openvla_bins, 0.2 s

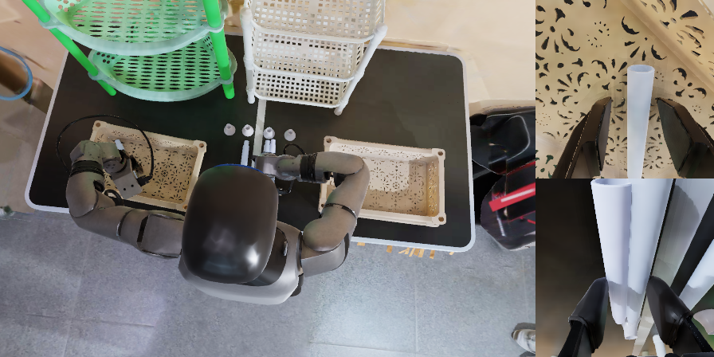R 1 -36 941, 1 0 100, -99 -12 2, 32. L -375 -9 929, 0 26 96, -89 43 -12, 39. Camera 920, 2 -24 -97

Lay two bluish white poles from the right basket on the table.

128 128 128 128 129 128 138 128 128 127 128 129 128 0
